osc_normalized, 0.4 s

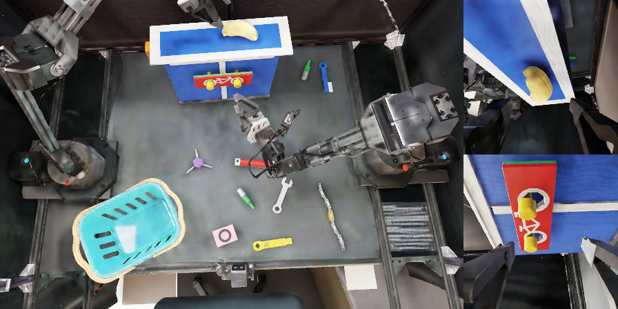R 139 -15 150, 90 43 -1, 0 -2 -100, 64. L 301 15 308, -20 -61 -77, 96 -29 -2, 64. Camera -182 14 814, 25 -1 -97, -5 -100 -1

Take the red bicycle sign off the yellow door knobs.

[0.049, 0.030, -0.001, 0.005, 0.009, -0.002, -1.00, -0.002, 0.000, 0.009, 0.002, 0.002, -0.004, -1.00]
